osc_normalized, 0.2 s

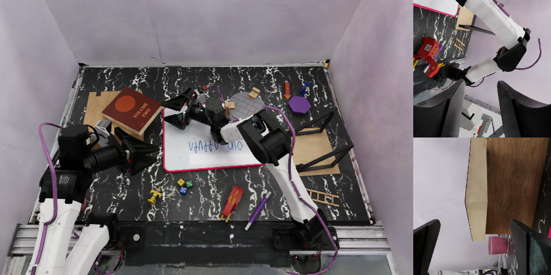R 430 153 110, 40 92 1, 0 1 -100, 87. L 171 153 273, 55 -74 -39, 31 -25 92, 42. Camera -168 12 930, 51 -1 -86, 0 -100 1

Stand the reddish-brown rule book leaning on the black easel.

[0.023, 0.059, 0.008, 0.000, 0.000, 0.000, -0.92, 0.000, 0.000, 0.000, 0.000, 0.000, 0.000, 0.06]
